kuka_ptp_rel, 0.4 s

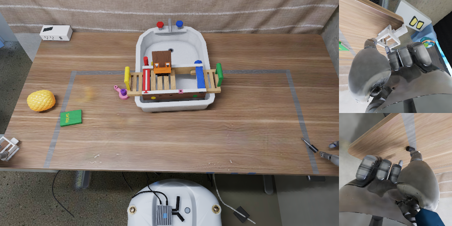R joints -105 -46 32 -116 -5 -32 4, 397 -566 51, 33 19 -92, -49 87 0, 36, tips -51 -139 234, -48 -185 235, -20 -142 134, 1 -143 131, 21 -149 123. L joints 101 51 -35 -103 12 22 -12, 410 631 70, 22 -14 -97, 54 84 0, 31, tips -66 146 219, -66 187 220, -32 149 122, -11 150 120, 9 156 112. Camera 158 9 845, 46 1 -89, -1 -100 -1

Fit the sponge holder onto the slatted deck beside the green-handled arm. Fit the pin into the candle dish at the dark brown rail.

R: PTP_REL {A1 2.51, A2 -0.30, A3 -3.77, A4 1.60, A5 -0.44, A6 -0.17, A7 -1.75}
R: GRIP(35.5)
L: PTP_REL {A1 -2.33, A2 0.28, A3 3.48, A4 2.30, A5 0.17, A6 -0.57, A7 1.70}
L: GRIP(30.1)
